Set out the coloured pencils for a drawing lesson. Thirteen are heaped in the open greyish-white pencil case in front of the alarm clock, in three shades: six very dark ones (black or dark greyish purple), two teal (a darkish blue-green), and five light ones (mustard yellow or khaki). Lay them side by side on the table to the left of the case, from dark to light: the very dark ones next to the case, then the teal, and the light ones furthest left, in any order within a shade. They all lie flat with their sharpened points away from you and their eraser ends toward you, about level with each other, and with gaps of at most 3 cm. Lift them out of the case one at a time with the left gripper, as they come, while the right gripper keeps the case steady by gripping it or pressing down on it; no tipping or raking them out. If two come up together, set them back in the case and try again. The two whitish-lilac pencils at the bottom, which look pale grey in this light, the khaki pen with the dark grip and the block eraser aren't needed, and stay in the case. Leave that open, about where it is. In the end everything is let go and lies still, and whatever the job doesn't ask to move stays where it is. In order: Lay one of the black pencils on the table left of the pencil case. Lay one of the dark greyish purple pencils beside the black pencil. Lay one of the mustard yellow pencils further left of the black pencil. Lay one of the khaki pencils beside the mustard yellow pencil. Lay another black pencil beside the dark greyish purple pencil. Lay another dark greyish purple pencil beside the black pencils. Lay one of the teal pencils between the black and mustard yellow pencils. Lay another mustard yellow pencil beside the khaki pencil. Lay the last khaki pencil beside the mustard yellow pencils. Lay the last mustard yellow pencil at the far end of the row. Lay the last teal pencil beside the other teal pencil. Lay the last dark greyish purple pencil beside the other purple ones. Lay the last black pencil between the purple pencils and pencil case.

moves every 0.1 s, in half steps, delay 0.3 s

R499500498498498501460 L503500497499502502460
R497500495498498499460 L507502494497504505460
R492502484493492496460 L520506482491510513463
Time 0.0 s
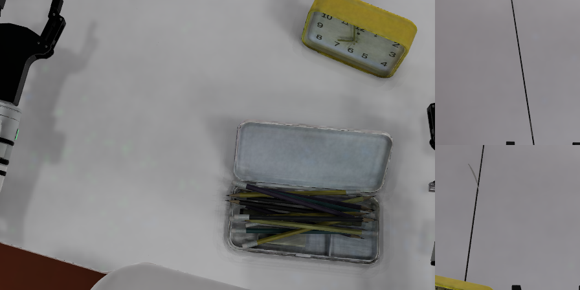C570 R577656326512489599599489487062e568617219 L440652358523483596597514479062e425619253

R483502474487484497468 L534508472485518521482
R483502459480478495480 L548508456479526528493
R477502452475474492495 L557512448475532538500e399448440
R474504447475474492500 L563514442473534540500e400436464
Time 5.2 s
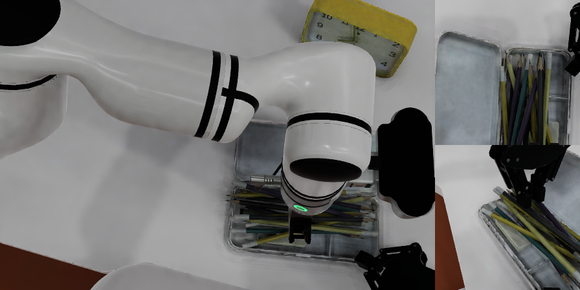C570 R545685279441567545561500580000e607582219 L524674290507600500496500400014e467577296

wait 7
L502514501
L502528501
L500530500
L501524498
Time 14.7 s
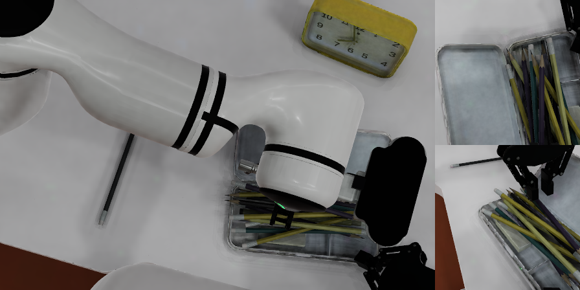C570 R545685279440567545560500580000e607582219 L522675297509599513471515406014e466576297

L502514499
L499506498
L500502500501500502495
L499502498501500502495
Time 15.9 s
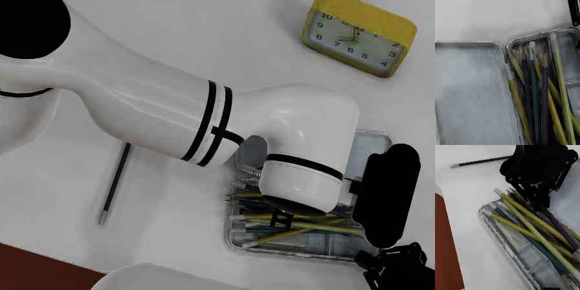C570 R545685279440567545560500580000e607582219 L522680297508599513471515405005e467578295

L493484504498500499500
L487472505
L457462517488498495500
L434456524480498489500
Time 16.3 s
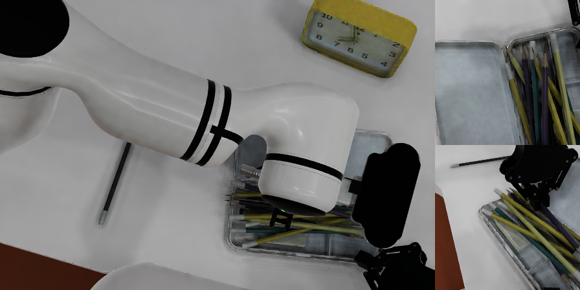C570 R545685279440567545560500580000e607582219 L522679297509599512471514405006e464577297

L419460540480494487500
L420466535478494487500
L445478525485494491500
L472488518495494495500
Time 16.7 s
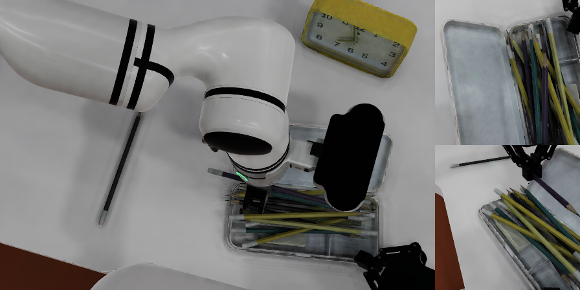C570 R545685279440567545560500580000e607582219 L512672300514599503471507405006e452574301

L494494502
hold
hold
L503498497
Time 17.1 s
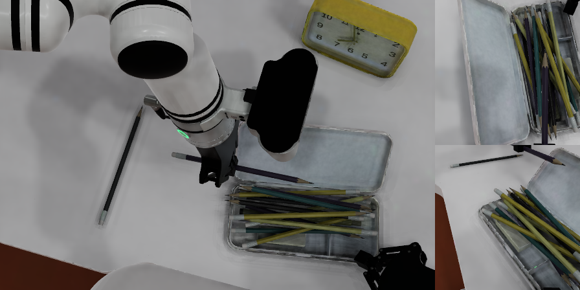C570 R545685279440567545560500580000e607582219 L503668305519598495473500404006e437571303

hold
hold
hold
hold
L498500501498494501500
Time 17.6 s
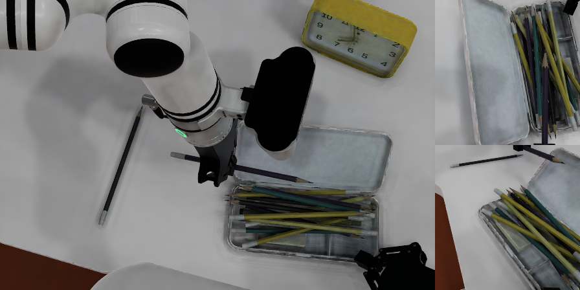C570 R545685279440567545560500580000e607582219 L503668305519598495473500404006e436571303

L494500502499486502500
L474502503497460505500
L457504503496438509500
L437516504495424512500
L429526504495418512500
L419538505495418512500
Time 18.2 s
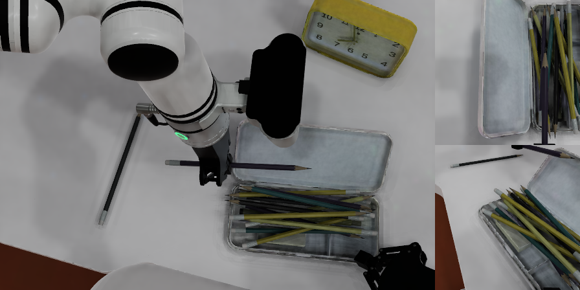C570 R545685279440567545560500580000e607582219 L499668305517599498503497400006e434572303

L420544504493416512500
L420546502493416512500
L424548503493414512500
L438548500495424512500
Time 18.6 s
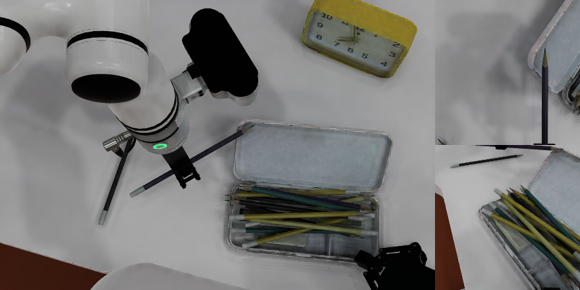C570 R545685279440567545560500580000e607582219 L486674306511599502555496417006e429574301

L452548500494436510500
L474540496495464505500
L487532499499484502500
L498520499
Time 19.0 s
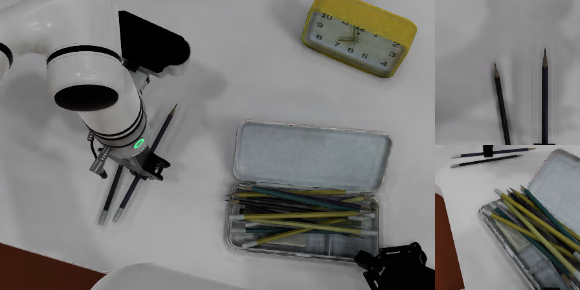C570 R545685279440567545560500580000e607582219 L473683307502600501592499462006e424580299

L498512499
L498508501
L499508498
L498504499501500502514
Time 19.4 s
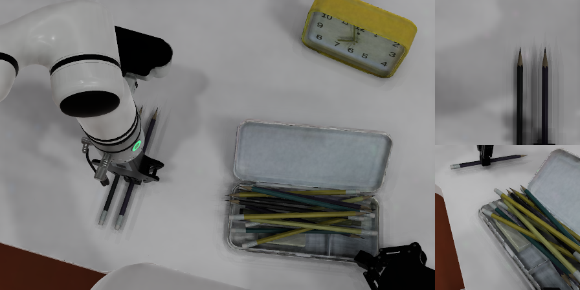C570 R545685279440567545560500580000e607582219 L470688307500600500596500473006e424583297

L498500499500500500508
hold
hold
hold
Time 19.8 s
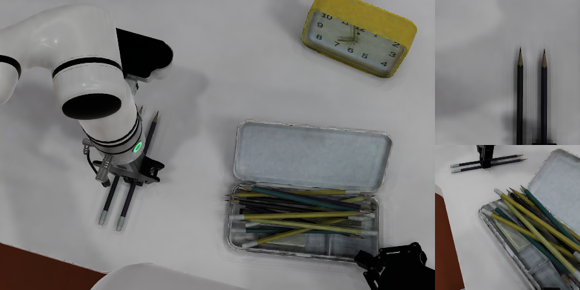C570 R545685279440567545560500580000e607582219 L471689307500600500596500473012e425584297

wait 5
L500498500
L502496499
L514488496498512501500
L523480494498524499500
L560470486497548495500
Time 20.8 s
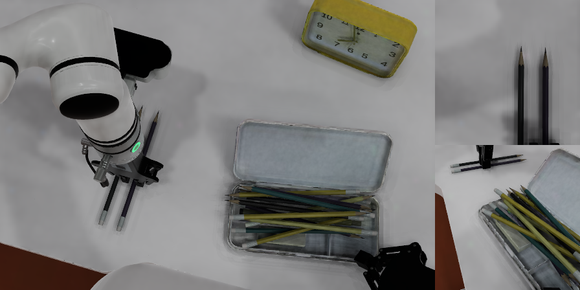C570 R545685279440567545560500580000e607582219 L470689307500600500596500473014e425583297

L587466475494568493500
L617462467494576491500
L623464466496578491500
L629470462494580491500
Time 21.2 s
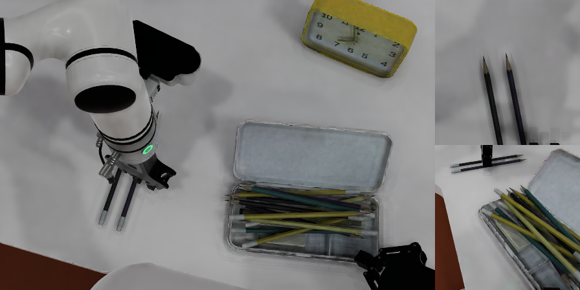C570 R545685279440567545560500580000e607582219 L481683303503600496582495442014e432581299

L625476463494578493500
L607484468494570493500
L588492473494564493500
L550500485497540497500
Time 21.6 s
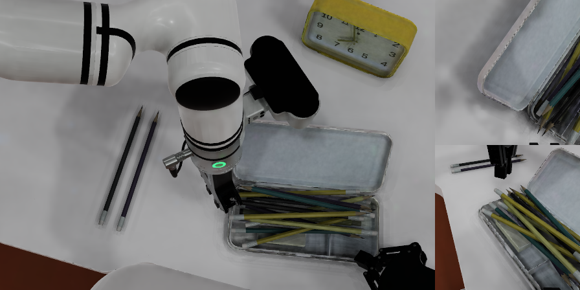C570 R545685279440567545560500580000e607582219 L503677297505599490542489410014e448579300

L527500491498518499500
L508502498500508500500
hold
hold
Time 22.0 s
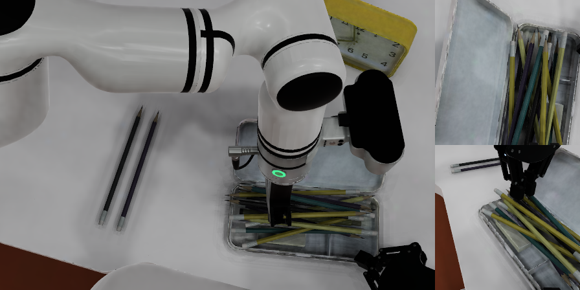C570 R545685279440567545560500580000e607582219 L518676292504599485503485401014e464578297

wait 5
L501514498
L505528495
L503528495
L499524496
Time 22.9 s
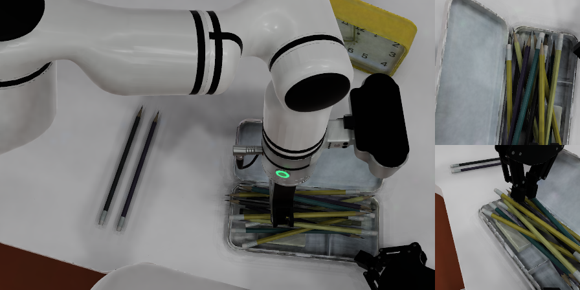C570 R545685279440567545560500580000e607582219 L519677292504599485501485401014e465579296

L498514499
L498506499
L501500502500498500495
L499500502498498501495
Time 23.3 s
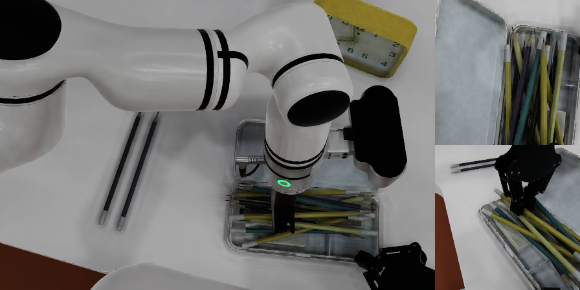C570 R545685279440567545560500580000e607582219 L519681291504599485501485401014e466581295

L501500502498500501495
L500500500500500500495
L501500498500500500495
L499500498500500500495
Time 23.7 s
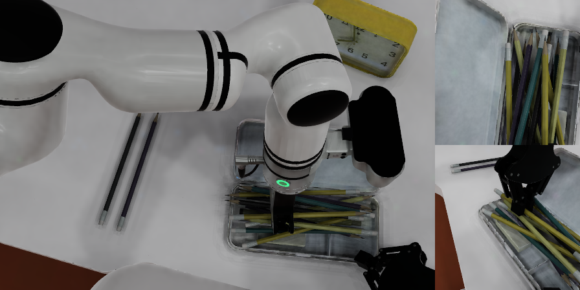C570 R545685279440567545560500580000e607582219 L519681292504599485502485401008e467581294

L498500501500498500495
L500500500500500500495
L499496502500500500507
L499494502
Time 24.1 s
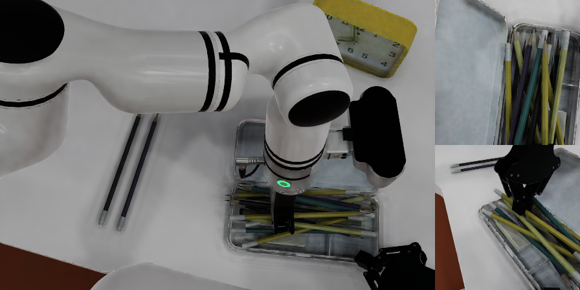C570 R545685279440567545560500580000e607582219 L519681291504599485502485401005e467582294

L494482508502502499500
L488470511503506497500
L465456532507516488500
L442450548512526482500
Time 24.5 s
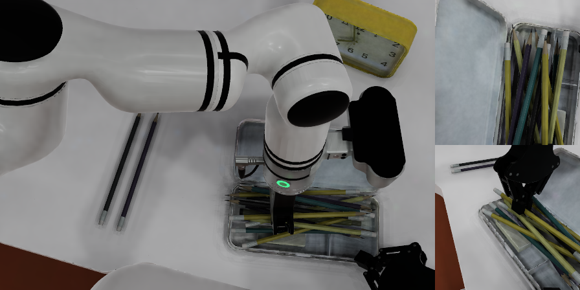C570 R545685279440567545560500580000e607582219 L519680291504599485501485401006e463580296

L429456560516530481500
L432464555515530479500
L451478540511518487500
L469488525504508493500
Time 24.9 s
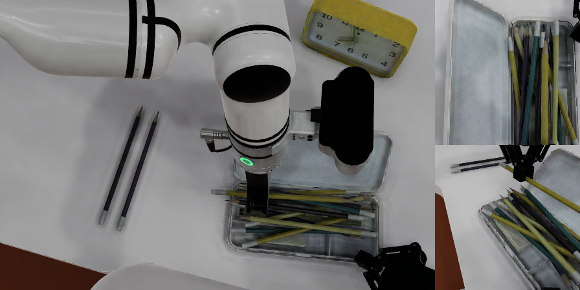C570 R545685279440567545560500580000e607582219 L510671299513599491483493402006e450576301

L492494508501504496500
L495498505
hold
hold
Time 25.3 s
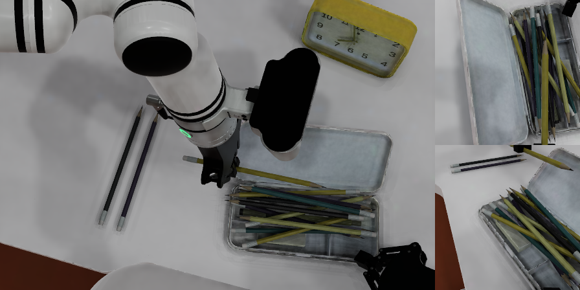C570 R545685279440567545560500580000e607582219 L503668305519598494473500404006e437573303

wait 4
L494498500500494500500
L488500501499486502500
L458502505497460505500
L429504506496438509500
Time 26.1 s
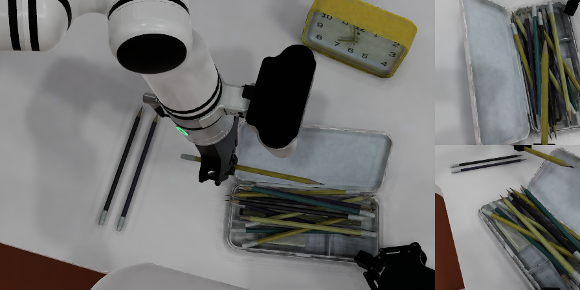C570 R545685279440567545560500580000e607582219 L503668305519598495474500403006e435573303

L395516509495426512500
L378526509495418512500
L364538511493414514500
L366542508493416512500
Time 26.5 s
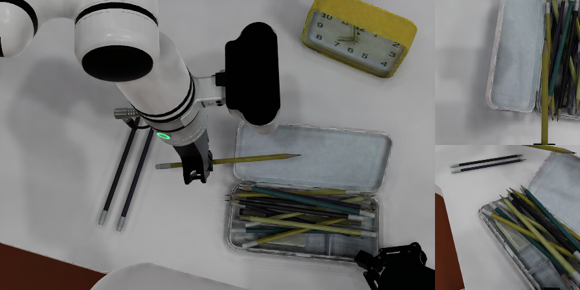C570 R545685279440567545560500580000e607582219 L493669306517599498510497401006e429573301

L368546510493414512500
L372548509493414512500
L397546508495424512500
L419544507496434509500
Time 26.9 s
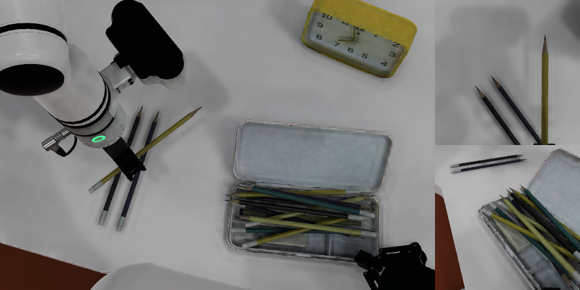C570 R545685279440567545560500580000e607582219 L464677308507600501573496432006e413575295

L457538503497460505500
L481534499497484503500
L499522498
L499512498
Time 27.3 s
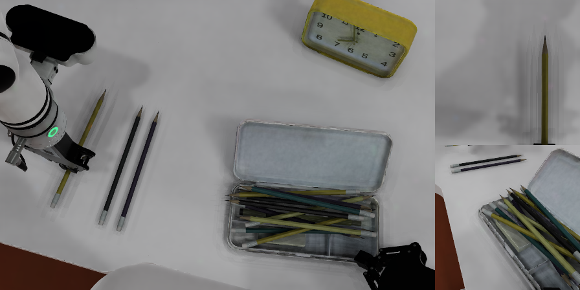C570 R545685279440567545560500580000e607582219 L447686310500600500596500471006e406579290

L499506498
L499506498
L499504498500500500514
L499500498500500500508
